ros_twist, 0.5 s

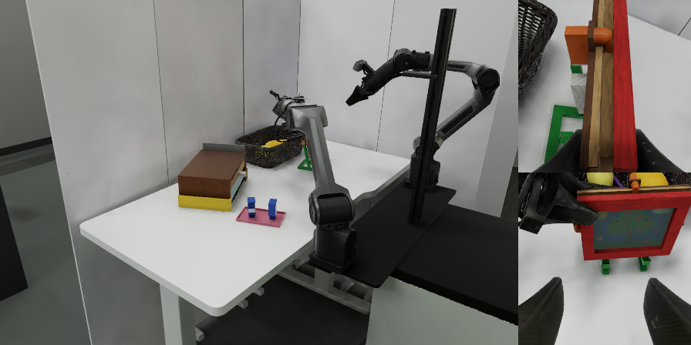R 247 -236 295, 70 14 -70, 20 -98 0, 50. L 392 -186 169, 8 -83 -55, -92 -27 27, 26. Camera -441 1112 636, 59 -71 -38, -77 -64 1

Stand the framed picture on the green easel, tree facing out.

right_twist: {linear: {x: 0.000, y: 0.000, z: 0.000}, angular: {x: 0.00, y: 0.00, z: 0.00}}
right_gripper: {position: 0.050}
left_twist: {linear: {x: 0.005, y: 0.002, z: -0.009}, angular: {x: 0.00, y: 0.00, z: 0.00}}
left_gripper: {position: 0.000}
